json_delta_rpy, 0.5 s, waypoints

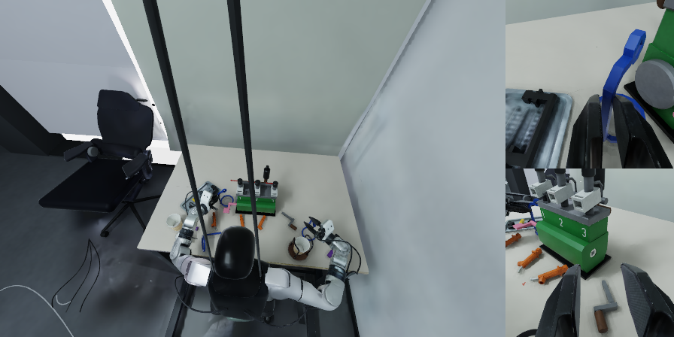R 268 -285 199, 71 69 -14, 70 -72 -1, 30. L 407 177 111, 85 -43 -31, -45 -90 2, 9. Camera -124 -46 1026, 63 4 -77, 9 -100 2

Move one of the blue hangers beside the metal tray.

{"right": {"position": {"x": 0.0, "y": 0.0, "z": -0.1}, "grip": 0.37}, "left": {"position": {"x": 0.3, "y": 2.8, "z": -24.3}, "rotation": {"roll": 0.7, "pitch": 0.2, "yaw": 0.2}, "grip": 0.34}}
